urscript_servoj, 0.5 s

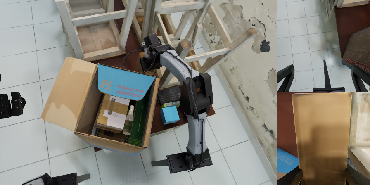R joints 13 131 107 -48 0 6, 503 -196 233, 30 6 -95, 13 -99 -3, 45. L joints 12 78 98 -85 7 11, 275 349 492, 45 -2 -89, -1 -100 2, 98. Camera 30 25 1062, 36 -16 -92, -18 -98 11
servoj([0.2233, 2.2862, 1.8694, -0.8395, 0.0034, 0.1005]) # right
rq_move(137) # right
servoj([0.2073, 1.3582, 1.7141, -1.4799, 0.1141, 0.1921]) # left
rq_move(0) # left

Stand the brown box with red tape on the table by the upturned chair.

servoj([0.2157, 2.3267, 1.8227, -0.8273, 0.0130, 0.1177]) # right
rq_move(167) # right
